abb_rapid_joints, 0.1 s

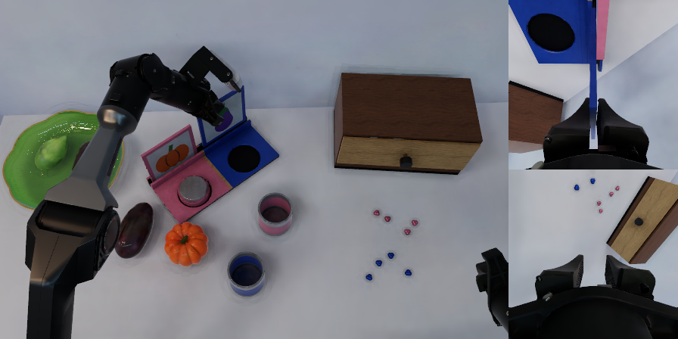R joints -8 37 -28 0 45 60, 191 -326 194, 65 -10 -75, 71 41 57, 26. L joints -12 139 -132 -27 62 47, 556 85 135, 34 -46 -82, 79 61 -1, 5. Camera 3 2 855, 49 1 -87, -1 -100 -2
T_ROB_R: MoveAbsJ [-7.6,37.3,-28.3,-0.3,45.1,60.5], vmax, fine, tool0;
T_ROB_R: g_MoveTo 26.1;
T_ROB_L: MoveAbsJ [-11.6,139.4,-132.4,-27.1,61.5,46.8], vmax, fine, tool0;
T_ROB_L: g_MoveTo 4.9;

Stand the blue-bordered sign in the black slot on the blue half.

T_ROB_R: g_MoveTo 27.4;
T_ROB_L: MoveAbsJ [-11.6,138.8,-129.3,-27.7,58.6,48.0], vmax, fine, tool0;
T_ROB_L: g_MoveTo 0.0;
